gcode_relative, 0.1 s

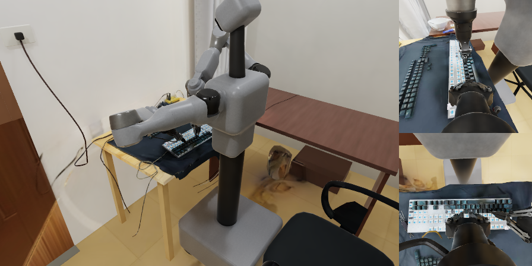R 237 -4 33, 0 0 -100, 5 100 0, 16. L 240 92 35, -12 -64 -76, -98 19 -1, 0. Camera -585 946 831, 55 -65 -53, -76 -65 0

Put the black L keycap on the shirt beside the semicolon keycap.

T1 G91 G1 X0.0 Y0.0 Z0.0 A0.0 B0.0 C0.0 S9.5
